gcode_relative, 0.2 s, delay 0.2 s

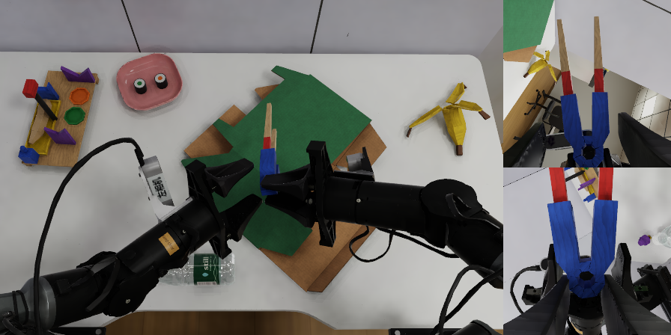R 211 -35 270, 26 89 -37, -52 -19 -83, 26. L 227 1 249, 66 -72 -21, 48 18 86, 62. Camera -5 2 856, 39 -1 -92, 0 -100 1

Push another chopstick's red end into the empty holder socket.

T1 G91 G1 X0.3 Y-0.5 Z0.0 A-0.2 B-0.1 C-0.1 S0.0
T2 G91 G1 X-1.7 Y-0.9 Z1.3 A-0.2 B0.2 C-0.3 S61.6
